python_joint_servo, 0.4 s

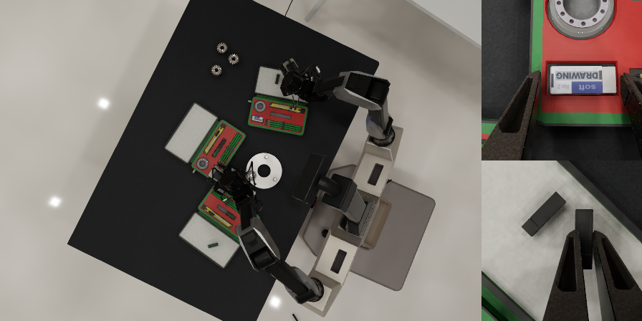R joints 2 88 -46 -9 -24 29, 382 -364 46, 50 -34 -79, -54 -84 2, 10. L joints -38 113 -73 -23 31 -6, 478 88 28, 73 -9 -67, -14 -99 -1, 50. Camera 377 77 1464, 2 -5 -100, -90 -43 0
right.servo_j([0.039, 1.534, -0.806, -0.161, -0.427, 0.506])
right.gripper.move(0.010)
left.servo_j([-0.658, 1.964, -1.266, -0.394, 0.535, -0.110])
left.gripper.move(0.050)

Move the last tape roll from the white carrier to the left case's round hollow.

right.servo_j([0.288, 1.325, -0.567, -0.293, -0.300, 0.132])
right.gripper.move(0.000)
left.servo_j([-0.744, 1.742, -1.087, -0.279, 0.384, 0.053])
left.gripper.move(0.057)
